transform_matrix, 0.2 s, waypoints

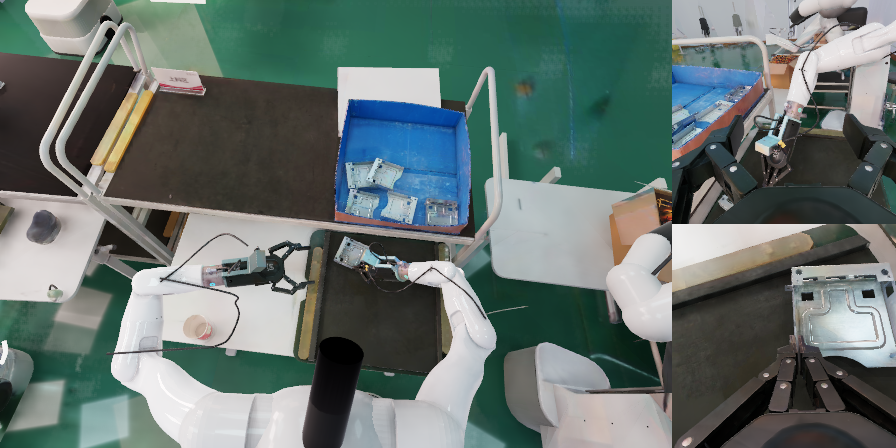R 512 -98 76, 27 63 -73, 92 -39 1, 2. L 389 46 448, 19 -98 -9, -98 -19 -7, 95. Camera 66 -12 1343, 45 0 -89, 3 -100 2
right matrix: 0.275 0.922 0.271 0.512 0.675 -0.386 0.629 -0.098 0.685 0.010 -0.729 0.076; gripper: 0.002
left matrix: -0.054 -0.979 0.195 0.389 -0.105 -0.189 -0.976 0.046 0.993 -0.073 -0.093 0.448; gripper: 0.095

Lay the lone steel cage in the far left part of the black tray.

right matrix: 0.274 0.922 0.273 0.513 0.674 -0.387 0.629 -0.094 0.686 0.012 -0.728 0.071; gripper: 0.000
